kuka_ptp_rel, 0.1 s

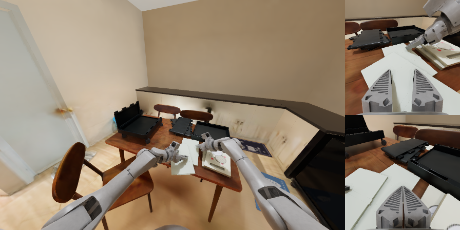R joints -30 -22 -10 -83 6 -50 26, 712 -218 27, 67 29 -68, 39 -92 -1, 0. L joints 33 21 38 -99 -23 45 -6, 607 -75 37, 59 -55 -59, -68 -73 0, 80. Base. Camera 38 24 669, 90 -1 -44, -1 -100 2

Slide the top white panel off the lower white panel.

L: PTP_REL {A1 0.76, A2 0.48, A3 -0.23, A4 -1.12, A5 -0.12, A6 0.25, A7 0.22}
L: GRIP(80.1)
